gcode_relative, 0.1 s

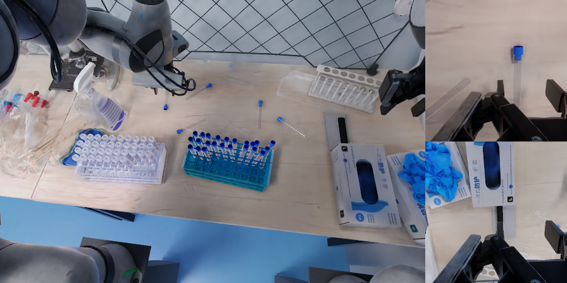R 372 -310 298, 0 0 -100, -1 100 0, 54. L 558 261 48, -1 13 -99, -7 99 13, 55. Camera 73 -2 718, 42 10 -90, 12 -99 -6

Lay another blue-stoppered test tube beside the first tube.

T1 G91 G1 X-1.0 Y0.0 Z-0.1 A0.0 B0.0 C0.0 S54.2
T2 G91 G1 X0.2 Y0.1 Z-0.7 A0.0 B0.0 C0.0 S54.2
